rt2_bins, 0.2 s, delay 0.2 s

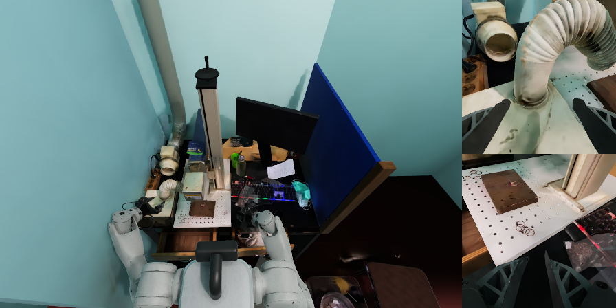R 395 -78 68, 48 57 -67, 80 -59 7, 26. L 460 400 126, 75 -31 -58, -38 -92 0, 82. Camera -84 -59 1163, 66 2 -76, 0 -100 -2

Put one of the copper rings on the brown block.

0 133 140 121 126 129 139 176 128 128 128 128 128 128 0
